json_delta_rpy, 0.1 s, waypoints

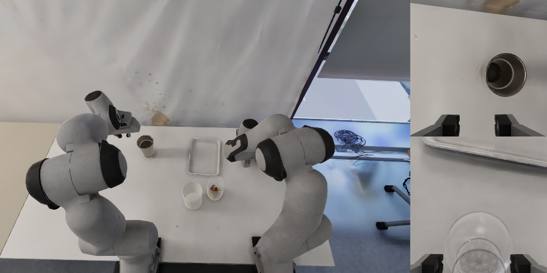R 470 -199 73, 0 -1 -100, 100 9 0, 59. L 489 404 235, 0 -16 -99, 1 -99 16, 30. Camera -158 23 1181, 56 -2 -83, -1 -100 1

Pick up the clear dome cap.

{"right": {"position": {"x": 2.1, "y": -0.3, "z": -4.8}, "rotation": {"roll": -0.3, "pitch": 0.0, "yaw": -0.2}, "grip": 0.77}, "left": {"rotation": {"roll": 0.1, "pitch": 0.2, "yaw": 0.0}}}
